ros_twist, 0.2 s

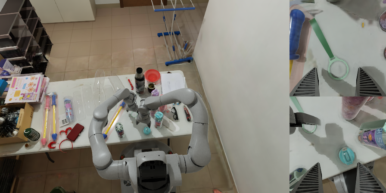R 411 17 124, 1 3 -100, -35 -94 -4, 94. L 579 94 38, 13 -5 -99, -33 -94 0, 103. Camera -167 40 1472, 53 -3 -84, -8 -100 -1

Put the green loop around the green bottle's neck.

right_twist: {linear: {x: 0.003, y: 0.019, z: 0.002}, angular: {x: 0.07, y: 0.05, z: -0.17}}
right_gripper: {position: 0.095}
left_twist: {linear: {x: 0.000, y: 0.000, z: 0.000}, angular: {x: 0.00, y: 0.00, z: 0.00}}
left_gripper: {position: 0.103}
